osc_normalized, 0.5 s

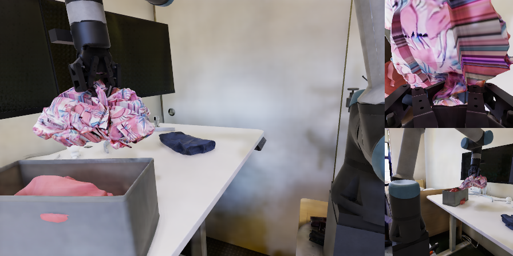R 561 134 246, -8 0 -100, -4 -100 1, 0. Camera 144 518 284, 43 -87 -23, -90 -43 -5

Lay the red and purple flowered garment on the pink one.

[-0.039, 0.160, 0.007, 0.005, 0.010, 0.040, 1.00]
